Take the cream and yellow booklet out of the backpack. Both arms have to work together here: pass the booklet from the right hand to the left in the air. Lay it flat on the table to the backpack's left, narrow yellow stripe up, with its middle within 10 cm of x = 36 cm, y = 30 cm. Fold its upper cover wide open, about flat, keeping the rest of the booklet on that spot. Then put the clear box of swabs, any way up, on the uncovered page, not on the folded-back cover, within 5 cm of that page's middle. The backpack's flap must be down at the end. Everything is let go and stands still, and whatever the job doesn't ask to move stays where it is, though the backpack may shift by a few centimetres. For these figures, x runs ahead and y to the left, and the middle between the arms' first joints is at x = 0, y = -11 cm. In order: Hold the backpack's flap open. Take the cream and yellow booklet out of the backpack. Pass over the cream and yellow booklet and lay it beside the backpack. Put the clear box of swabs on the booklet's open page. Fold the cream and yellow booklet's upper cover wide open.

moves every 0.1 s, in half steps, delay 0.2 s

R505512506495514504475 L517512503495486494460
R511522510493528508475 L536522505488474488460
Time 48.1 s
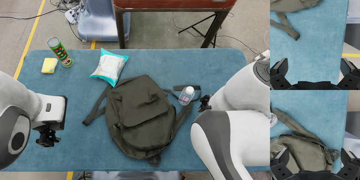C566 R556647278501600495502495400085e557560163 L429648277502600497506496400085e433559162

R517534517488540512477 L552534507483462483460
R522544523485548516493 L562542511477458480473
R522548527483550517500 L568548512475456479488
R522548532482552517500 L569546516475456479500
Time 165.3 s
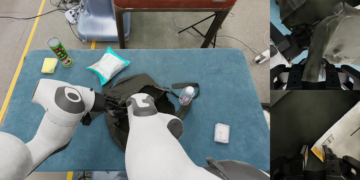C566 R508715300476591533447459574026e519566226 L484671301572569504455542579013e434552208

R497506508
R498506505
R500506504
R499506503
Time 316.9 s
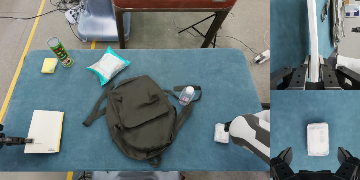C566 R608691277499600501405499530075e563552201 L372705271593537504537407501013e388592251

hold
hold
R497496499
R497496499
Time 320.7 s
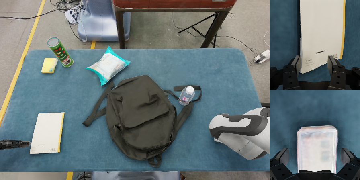C566 R607718280500600499404500527085e573561233 L364707267562578506578437505045e406572243

R497494499 L498498496
R497494499
R497494499
R497494499
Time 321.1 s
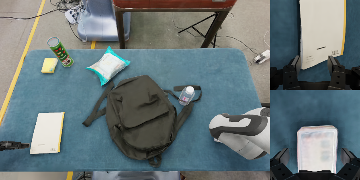C566 R607718280500600499404500527085e573561233 L364707266562579503578438504045e406571243

R497494499
R496494497
R496496495
R495498494
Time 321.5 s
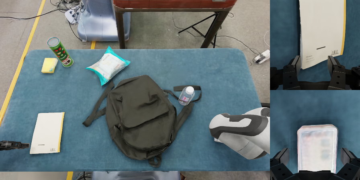C566 R607718280500600500404500527085e573560232 L364707266562579503579438504045e406571243

R495500494
R495500494
R498500496
hold
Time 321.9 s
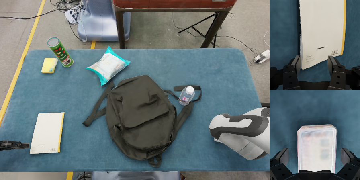C566 R607718280500600500404500527085e573560232 L364707266562579503579438504045e406571243

hold
hold
R500500500500500500460 L502496486500502504505
R500500500500500500460 L505494473501504506505
R500500500500500500460 L511492466500504509505
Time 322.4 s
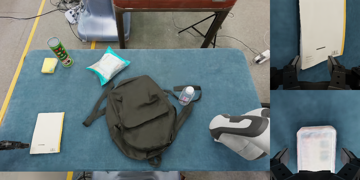C566 R606718279500600500404500527084e573560232 L364707266562579502579438504045e407571243

R500500500500500500460 L515488466502504508500
R500500500500500500460 L515488475503502505500
R500502500500500500460 L515496484
R500502500500500500460 L513504490
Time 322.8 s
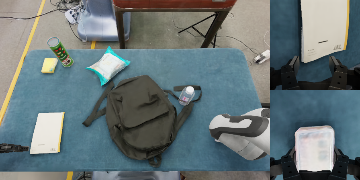C566 R606717280500600500404500527053e573560232 L364707262558581500581442503050e407569241

L512512492
L511516495
L510520498
L508518498
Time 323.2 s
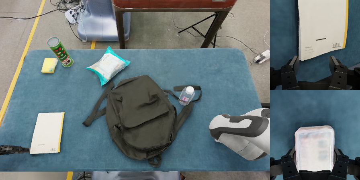C566 R606718279500600500404500527053e573560232 L366707260558582501582442503050e408568239

L506516499
L502514499
L500512500
L500512500
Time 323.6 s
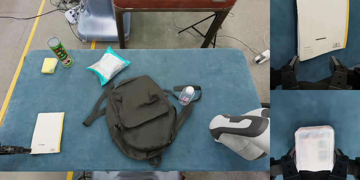C566 R606718279500600500404500527053e573560232 L367708260558582500582442503050e408568239

L501512502
L501510502
L498510501
L497508499
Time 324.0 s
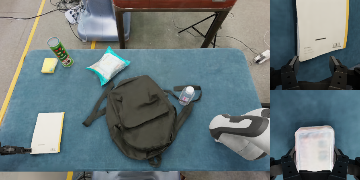C566 R606718279500600500404500527053e573560232 L367709260558582501582442502050e408568239

L497506499
L496502500
L496498502
L495496504
